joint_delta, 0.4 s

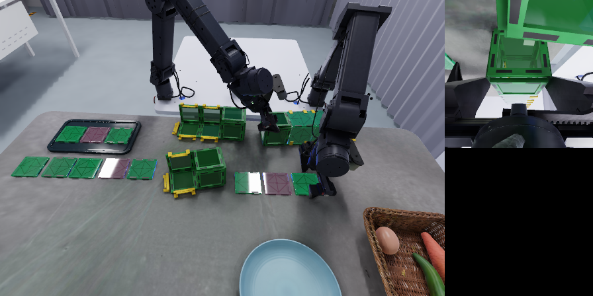R joints 53 111 68 -17 -24 -36, 203 106 78, -8 66 -75, -99 -12 0, 81. L joints -15 121 89 -55 1 -106, 390 200 13, -1 -1 -100, -100 -3 1, 86. Camera 787 -32 560, -69 -3 -73, -5 100 1

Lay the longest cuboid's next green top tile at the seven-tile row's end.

R500500500500500500469 L502396461438498496501
